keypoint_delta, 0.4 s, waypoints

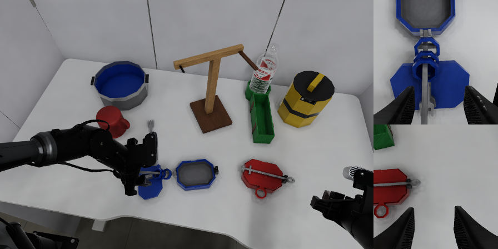R 320 511 134, 19 79 58, 95 0 -32, 36. L -109 617 229, 36 93 2, 9 -1 -100, 46. Camera 716, 0 85 53, 100 0 0

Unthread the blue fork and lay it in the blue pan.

R500500500496500501504500498 L506521513504499497503498506
